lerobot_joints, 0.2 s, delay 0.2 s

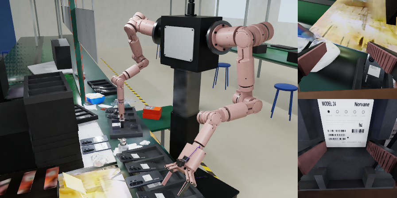R joints -126 85 106 -99 23 67 24, 179 -451 8, 0 -1 -100, -51 -86 1, 81. L joints -80 -99 95 -99 20 42 -25, 570 447 192, 74 1 -68, -1 -100 -2, 81. Torso joints 270. Base. Camera 1145 1008 849, -60 -72 -34, -77 64 0
{"right_j1.pos": -125.5, "right_j2.pos": 85.3, "right_j3.pos": 105.6, "right_j4.pos": -99.3, "right_j5.pos": 23.4, "right_j6.pos": 67.0, "right_j7.pos": 24.4, "right_grip.pos": 100, "left_j1.pos": -79.7, "left_j2.pos": -98.5, "left_j3.pos": 94.6, "left_j4.pos": -99.0, "left_j5.pos": 19.6, "left_j6.pos": 42.0, "left_j7.pos": -24.6, "left_grip.pos": 99, "t1.pos": 269.9, "forward.pos": 0.0, "left.pos": 0.0, "turn_left.pos": 0.0}

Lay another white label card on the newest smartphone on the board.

{"right_j1.pos": -125.5, "right_j2.pos": 85.2, "right_j3.pos": 105.6, "right_j4.pos": -99.5, "right_j5.pos": 24.3, "right_j6.pos": 67.2, "right_j7.pos": 24.4, "right_grip.pos": 92, "left_j1.pos": -79.7, "left_j2.pos": -98.5, "left_j3.pos": 94.6, "left_j4.pos": -99.0, "left_j5.pos": 19.6, "left_j6.pos": 42.0, "left_j7.pos": -24.6, "left_grip.pos": 99, "t1.pos": 269.9, "forward.pos": 0.0, "left.pos": 0.0, "turn_left.pos": 0.0}
